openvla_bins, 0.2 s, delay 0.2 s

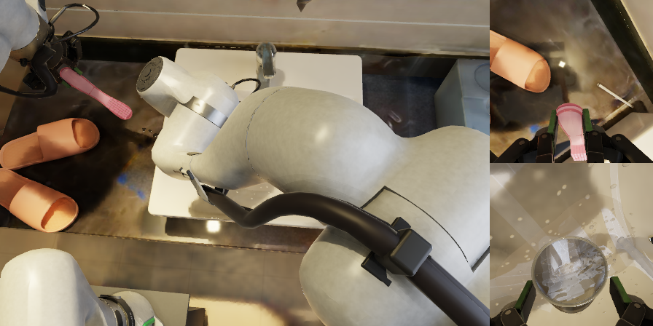R 10 -40 901, 50 32 80, 55 -84 0, 91. L -381 -190 813, -4 15 99, 62 -78 14, 32. Camera 918, -4 -34 -94

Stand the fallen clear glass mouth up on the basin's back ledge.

128 128 128 127 128 128 237 128 128 128 128 128 128 0
